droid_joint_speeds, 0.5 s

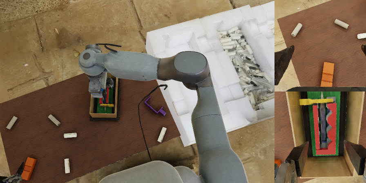R joints 19 81 -70 69 -6 11 -76, 510 34 288, 0 0 -100, 30 95 0, 58. L joints 109 -64 -86 -113 -19 25 61, 296 461 362, 75 -29 -60, -37 -93 -1, 101. Camera 98 -5 1447, 29 -9 -95, -29 -96 0

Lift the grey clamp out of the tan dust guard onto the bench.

[-0.06, 0.03, -0.04, -0.06, -0.05, 0.01, 0.07, 0.43, 0.00, 0.00, 0.00, 0.00, 0.00, 0.00, 0.00, 0.00]
